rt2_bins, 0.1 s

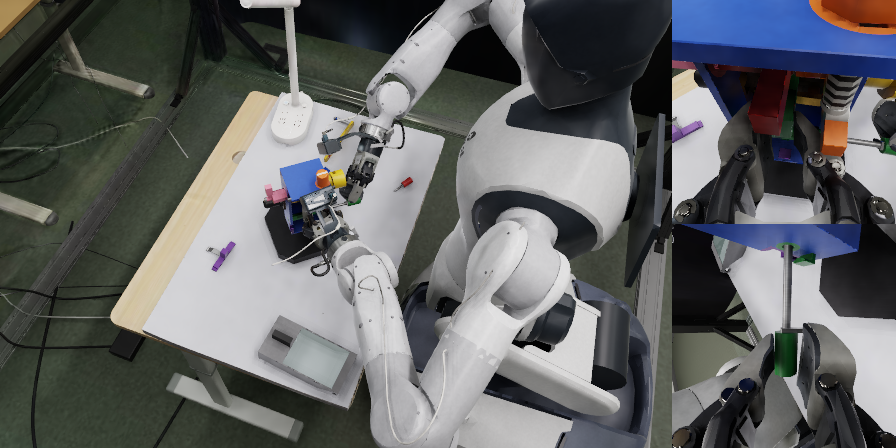R 355 -9 123, 5 85 -52, 50 -47 -73, 17. L 417 85 185, 75 -63 -23, -65 -76 -1, 14. Camera 110 743 1244, 19 -51 -84, -94 -35 0

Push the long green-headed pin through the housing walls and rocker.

0 129 129 128 128 128 128 234 128 128 128 127 128 128 231
